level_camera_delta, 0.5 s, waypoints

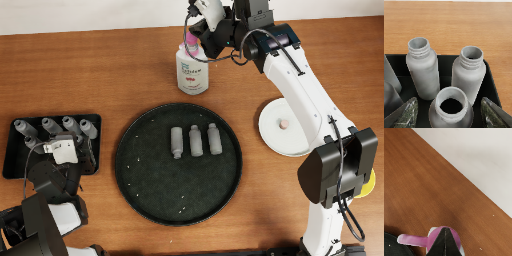R -9 614 493, -71 51 49, 57 0 82, 0. L -329 820 294, -5 37 93, 100 -1 6, 54. Camera 891, -2 93 37, 100 2 0

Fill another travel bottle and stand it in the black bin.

R500500500500500500501 L502479490500500500501
